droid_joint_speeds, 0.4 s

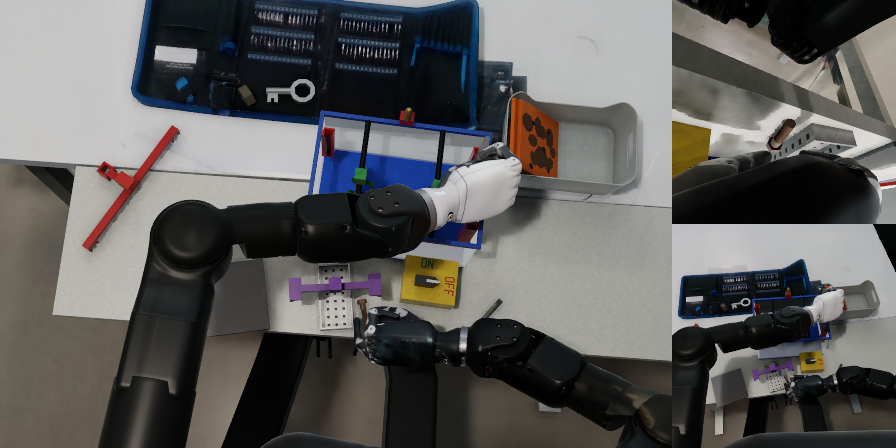R joints -48 -38 81 -3 -105 -4 -29, 335 1 27, 44 52 -73, -70 71 9, 22, tips -33 89 167, -36 135 178, -33 94 115, -52 95 112, -70 99 108. L joints -83 17 -80 14 65 -1 -18, 546 -116 194, 73 -3 -68, 4 -100 8, 5, tips 4 97 162, 5 129 172, 14 99 111, 32 102 111, 50 107 111. Camera 145 10 1279, 25 5 -97, 20 -98 0

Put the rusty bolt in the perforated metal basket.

[0.00, 0.00, 0.00, 0.00, 0.00, 0.00, 0.00, 0.75, 0.000, 0.000, 0.000, 0.000, 0.000, 0.000, 0.000, 0.000, 0.000, 0.000, 0.000, 0.000, 0.000, 0.000, 0.000, 0.06, 0.03, -0.03, -0.11, 0.08, 0.08, -0.03, 1.00, 0.000, 0.000, 0.000, 0.000, 0.000, 0.000, 0.000, 0.000, 0.000, 0.000, 0.000, 0.000, 0.000, 0.000, 0.000]
